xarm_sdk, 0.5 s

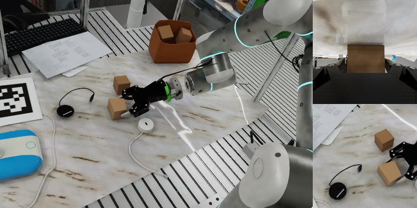R 566 13 31, 16 90 -40, -98 18 1, 70. Camera -33 464 831, 49 -52 -70, -54 -81 23
arm.set_servo_cartesian([566.2, 12.7, 30.8, 178.0, 66.6, -101.9])
arm.set_gripper_position(630)

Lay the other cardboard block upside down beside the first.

arm.set_servo_cartesian([564.8, -2.9, 56.2, 178.0, 66.6, -102.0])
arm.set_gripper_position(772)
